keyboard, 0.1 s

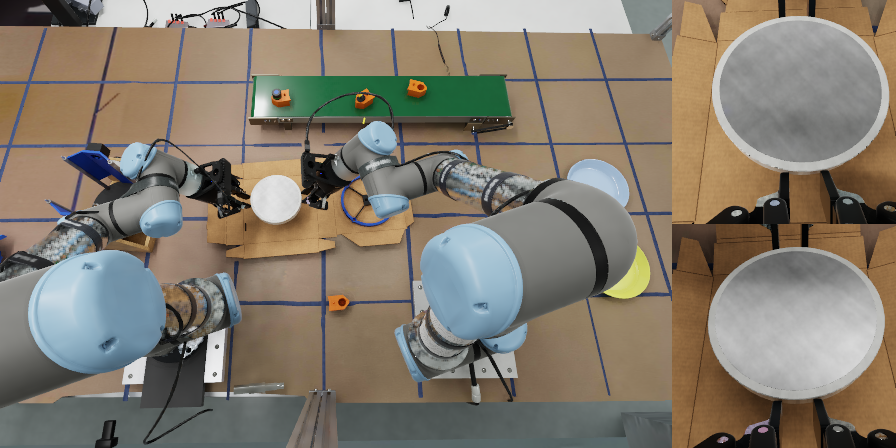R -73 914 378, -53 85 -4, -8 0 100, 24. L -238 914 364, 54 84 5, 9 1 -100, 25. Camera 987, 1 95 31, 100 -1 0

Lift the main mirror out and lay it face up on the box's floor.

R> d1 f1 x1 L> d1 f1 x1
